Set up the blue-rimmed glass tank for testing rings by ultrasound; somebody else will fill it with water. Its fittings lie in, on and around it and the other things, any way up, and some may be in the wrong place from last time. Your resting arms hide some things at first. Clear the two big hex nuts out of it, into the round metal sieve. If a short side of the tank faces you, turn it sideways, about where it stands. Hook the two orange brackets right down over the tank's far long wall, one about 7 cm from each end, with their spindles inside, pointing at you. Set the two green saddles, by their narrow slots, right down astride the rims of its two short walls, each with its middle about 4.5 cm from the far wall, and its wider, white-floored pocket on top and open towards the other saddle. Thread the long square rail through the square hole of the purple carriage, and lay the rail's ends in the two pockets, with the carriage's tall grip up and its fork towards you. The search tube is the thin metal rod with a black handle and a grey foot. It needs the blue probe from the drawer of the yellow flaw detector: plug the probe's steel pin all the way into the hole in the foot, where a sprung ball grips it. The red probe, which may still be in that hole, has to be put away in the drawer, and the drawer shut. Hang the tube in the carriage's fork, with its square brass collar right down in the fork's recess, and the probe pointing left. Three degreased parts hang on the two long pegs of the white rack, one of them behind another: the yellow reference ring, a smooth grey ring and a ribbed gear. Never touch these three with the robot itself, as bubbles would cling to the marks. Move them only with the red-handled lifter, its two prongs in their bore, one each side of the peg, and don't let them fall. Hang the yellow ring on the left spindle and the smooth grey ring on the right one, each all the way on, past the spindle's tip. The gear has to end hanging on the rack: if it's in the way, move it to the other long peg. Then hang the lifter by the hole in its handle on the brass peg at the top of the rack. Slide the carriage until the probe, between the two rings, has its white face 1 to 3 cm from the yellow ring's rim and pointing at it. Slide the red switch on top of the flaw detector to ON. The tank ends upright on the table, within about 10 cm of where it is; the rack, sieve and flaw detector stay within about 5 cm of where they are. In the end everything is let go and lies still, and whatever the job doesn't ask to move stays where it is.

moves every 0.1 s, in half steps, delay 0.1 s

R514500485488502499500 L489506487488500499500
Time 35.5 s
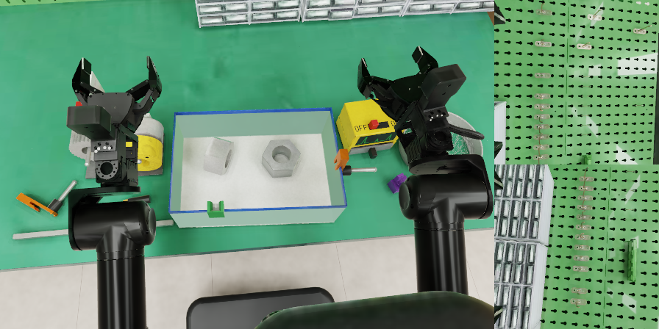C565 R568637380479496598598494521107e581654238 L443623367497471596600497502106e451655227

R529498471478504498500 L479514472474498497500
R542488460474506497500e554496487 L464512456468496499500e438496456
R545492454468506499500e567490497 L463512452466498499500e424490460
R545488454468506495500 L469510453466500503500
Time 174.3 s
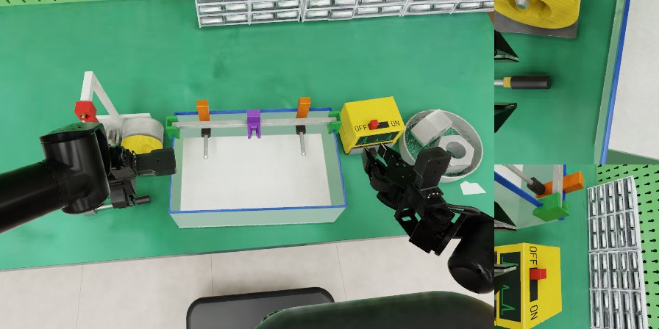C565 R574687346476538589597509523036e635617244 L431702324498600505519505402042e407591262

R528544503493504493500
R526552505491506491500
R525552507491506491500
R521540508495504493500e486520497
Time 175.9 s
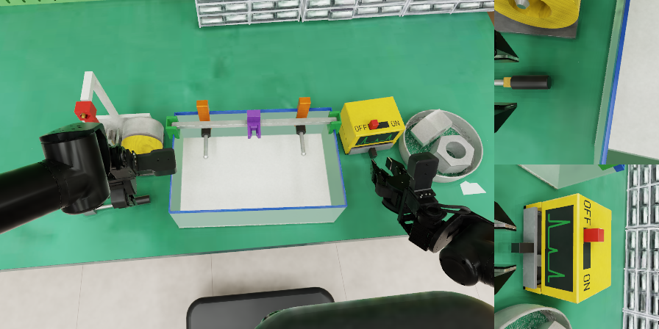C565 R584706348487550586599500516036e629625246 L431702324498600505519505402043e407591262

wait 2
R498508522
R494518540
R492516541
R493512533
R495512530
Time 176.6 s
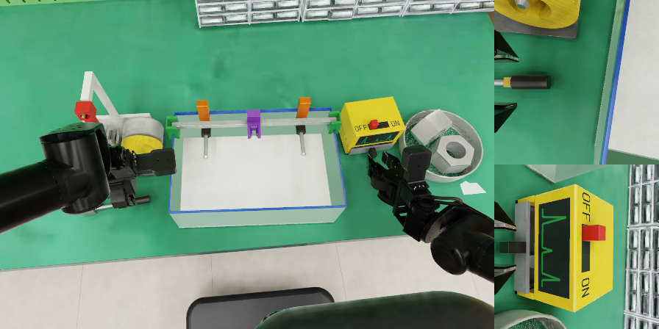C565 R583710355487550586599499515036e625628248 L431702324498600505519505402043e407591262

R495512528
R496504518500500500465
R497500508500500500465
R500498502500500500478
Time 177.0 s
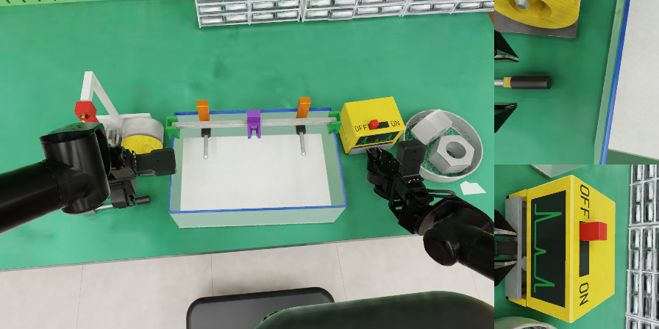C565 R583712358487550585599499515014e623630250 L431702324498600505519505402043e407591262

R500498502500500500487
R500498502500500500487
R500498502500500500487
R504498480
R506498460
R509500451
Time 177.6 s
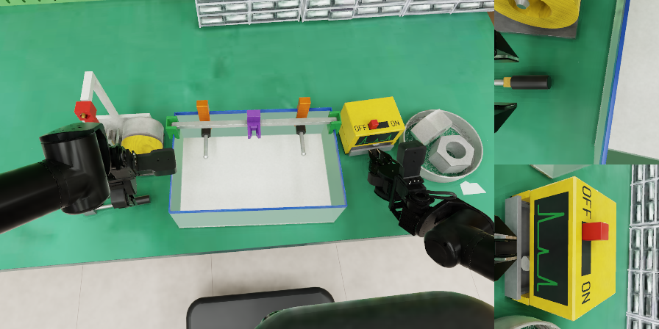C565 R583712354487551585599500515014e624629249 L431702324498600505519505402043e407591262

R509500451
R505500468
R505500472
R505500470
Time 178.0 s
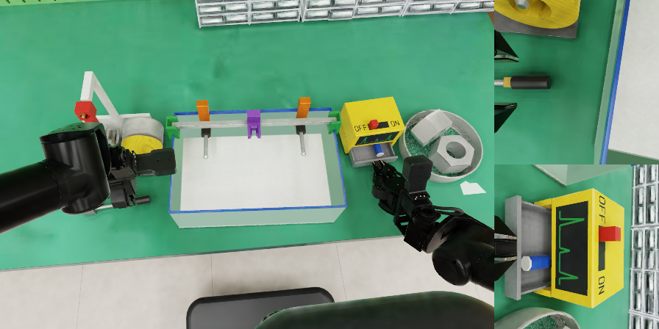C565 R584712347487550585599500515014e628627245 L431702324498600505519505402043e407591262

R505500470
R504500480
R504500482
R504498482
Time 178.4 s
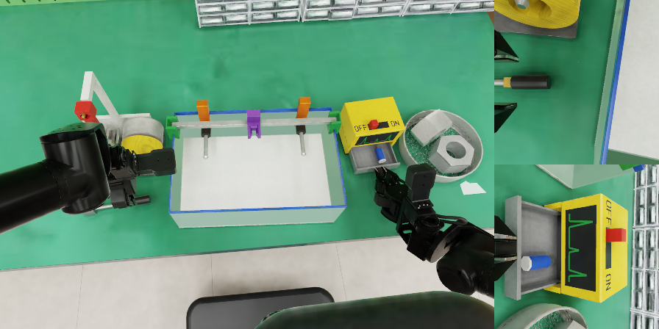C565 R585712343487550585599500515014e629626243 L431702324498600505519505402043e407591262

R504500482
R504500484
R504500484
R504500482
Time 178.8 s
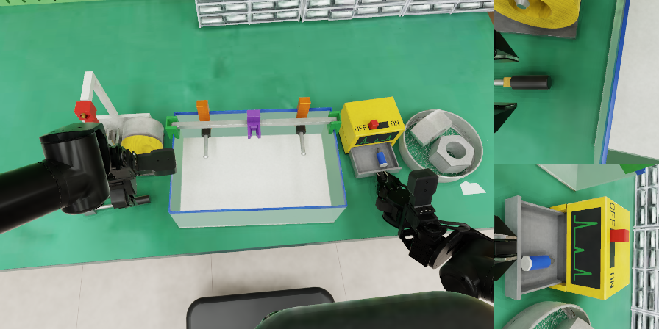C565 R585712340487550585599500515014e630625242 L431702324498600505519505402043e407591262

R503500488
R503500494
hold
hold
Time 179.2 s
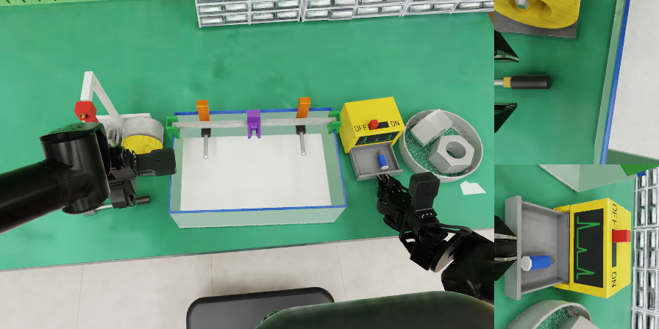C565 R586712339487550585599500515014e631625241 L431702324498600505519505402043e408591262

hold
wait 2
R500498500500500500521 L500526502
R500500500500500500521 L498554504498500500500
R500500500500500500517 L498556500
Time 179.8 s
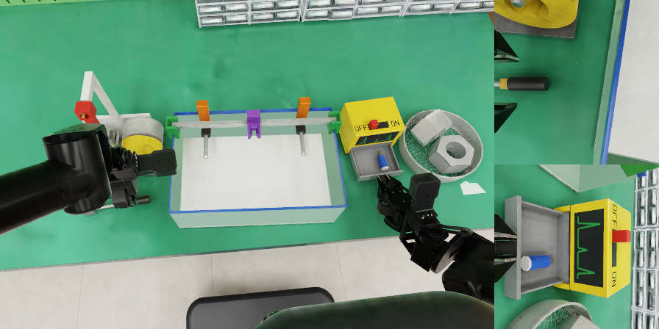C565 R586711338487550585599499516030e631625241 L431707325498600504519504402043e409593263

R500500500500500500505 L496542500
L498534502
L498532502
L498520502
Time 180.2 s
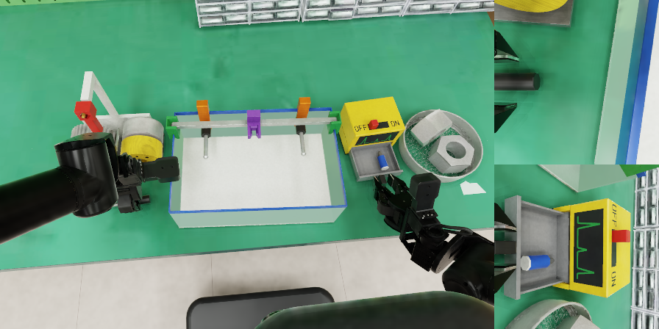C565 R586711338487550586599499516034e631625241 L431715325498600504519504402043e412598265

L500506502
L500498504500500500460
L500498504500500500460
L498498504500500500469
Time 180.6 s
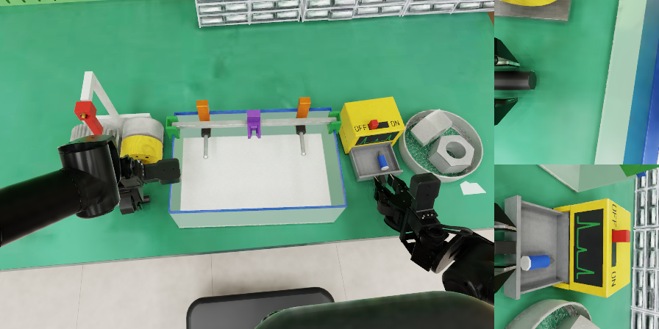C565 R586711338487550586599499516034e631625241 L431716324498600503519504402020e413599265

L500498502500500500480
L500498502500500500480
L500498502500500500480
L500478502
L500460502
L496456502
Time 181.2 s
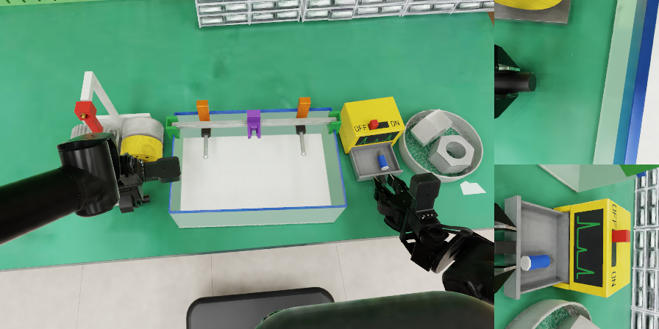C565 R586711338487550586599499516034e631625241 L431712325498600503519503402020e412597265

L496470500
L496476498
L496480496
L496482498
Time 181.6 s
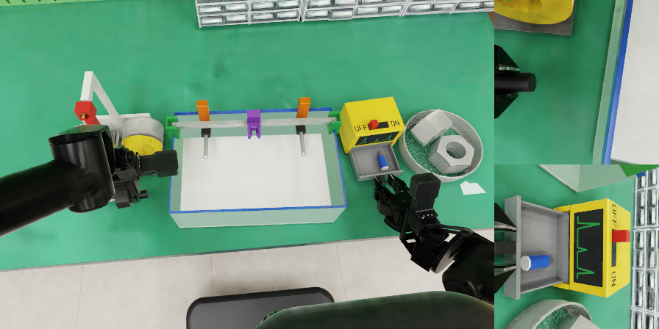C565 R586711339487550586599499516034e631625241 L431706325498600503519504402020e410594264

L496486498
L496486498
L494486495
L494486495e489498489
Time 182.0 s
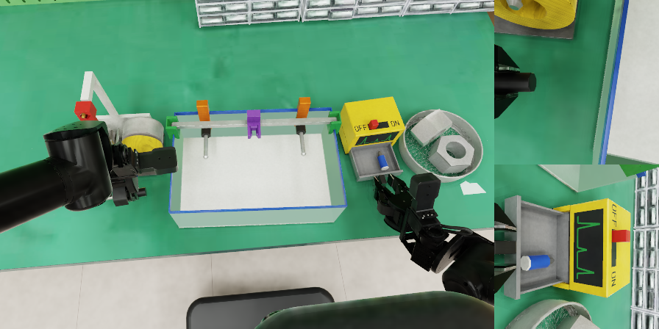C565 R586711339487550586599499516034e631625241 L431703325498600503519504402020e409592263

L496490496
L500498498
hold
hold
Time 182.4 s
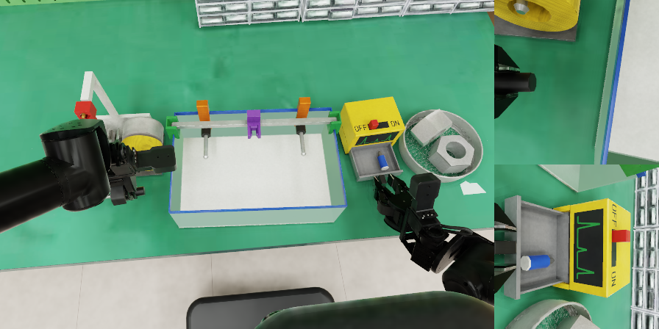C565 R586711339487550586599499516034e633623240 L431702325498600503519504402020e406591261

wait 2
R501480474 L518468502503500488490
R501460446498500502500 L537436508509502475490
R477436453490496503507 L552408519513504467490
R452420475481494504507 L558398518514504465490
R435398503481494506500 L560394518514502463490
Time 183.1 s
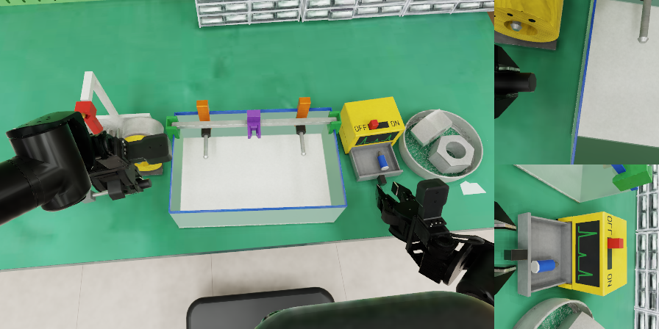C565 R581701329485557581599503517039e638615239 L440686327519598510518506402020e401587255

R432396513481496506500 L558396518512502463490
R428394517481494508500 L556400518512504463490
R426394517481494508500 L557404516514504463490e479502466
R424398520481494508500 L555416512512502463490e485510470
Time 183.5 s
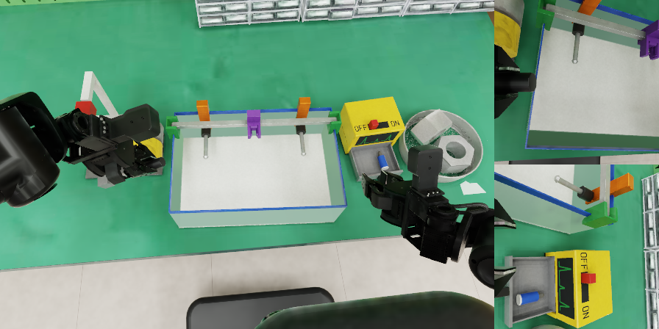C565 R568683330480570569598510518040e640607244 L453666330545588517518510402020e396584248

R416402520481492508500 L558428508510502461490
R420420518483494508500 L548448505507502469490
R428436519485494509500e467526547 L536464504505502474490
R434450515483494506500e463530549 L532470503504502476490
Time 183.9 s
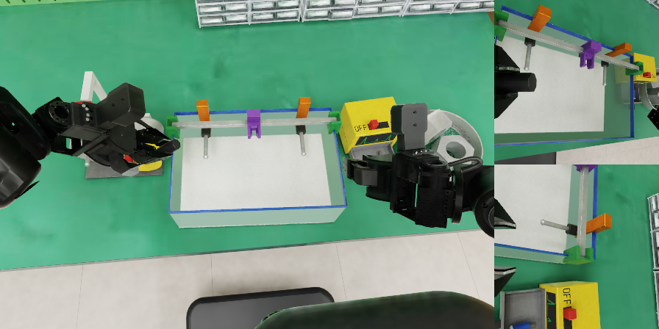C565 R553668332474579556596517520040e636607253 L464654331565573520518511402020e394586244

R455466511491498505500 L518482504503500486490
R451476511489498507500 L520486502502500484490
R439484508481496506500 L530482501502500478490
R422476512479494508500 L532484499502500476490
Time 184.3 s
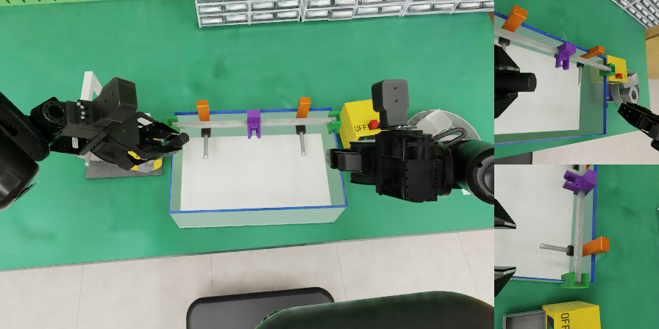C565 R542664333470584546595523519040e629611261 L469650332575563521519510402020e394588244

R449482509487496505500 L520490498502500484490
R449488511487496505500 L520496500502502484490
R437498506479496506500 L532492499502502478490
R421494508479494508500 L536496498500502476490
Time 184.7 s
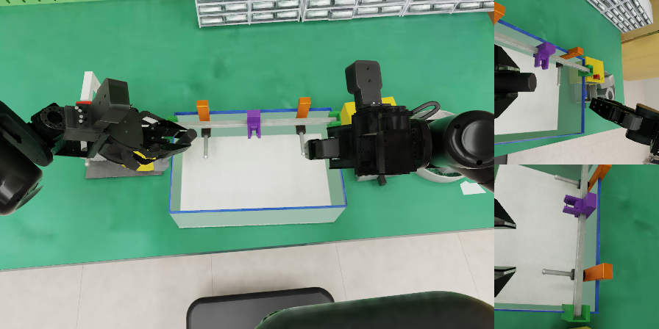C565 R530662334466588533594530518040e619614271 L474647332583551522520510402020e395591244

R427496509479494506500 L543498496501502468490
R429496509479494506500 L549498495502502462490
R457496508490498503500 L549506491502502462490
R485496505 L551504493502502464490
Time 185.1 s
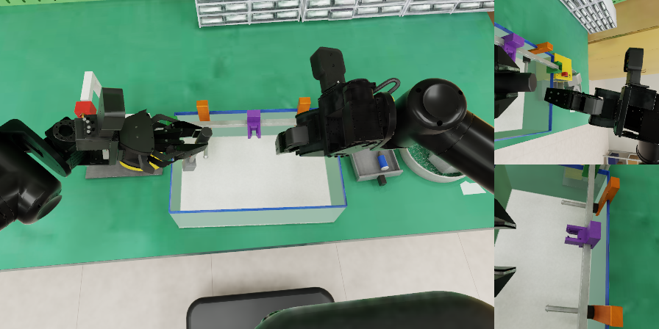C565 R518662335461590520592536517040e609615278 L483645331594527521520507402020e398598247

L551504493500504462490
L551500493502504462490e536568518
L551504495502502462490
L547500495500502464490
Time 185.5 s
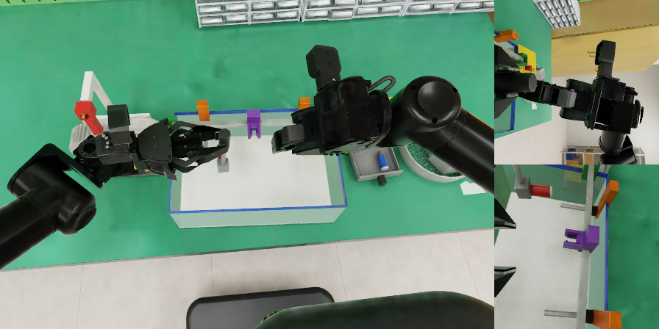C565 R518662335461590520592536517040e608615279 L493644330598500519519504402020e404609251

L531506495500502478490
L524502498500500482490
L526498501500500480490
L529500495502502480490
